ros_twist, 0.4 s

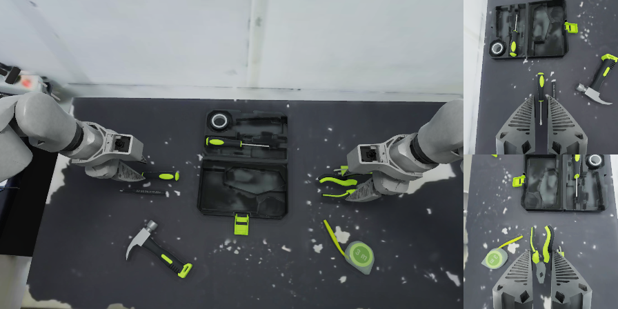R 531 -227 88, 0 18 -98, 100 -3 -1, 51. L 573 300 88, 8 -22 -97, -99 5 -9, 32. Camera 330 56 808, 37 1 -93, 1 -100 -1

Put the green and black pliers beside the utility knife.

right_twist: {linear: {x: -0.011, y: -0.103, z: -0.033}, angular: {x: 0.00, y: -0.02, z: 0.08}}
right_gripper: {position: 0.044}
left_twist: {linear: {x: 0.004, y: -0.001, z: 0.005}, angular: {x: 0.00, y: -0.01, z: 0.00}}
left_gripper: {position: 0.033}
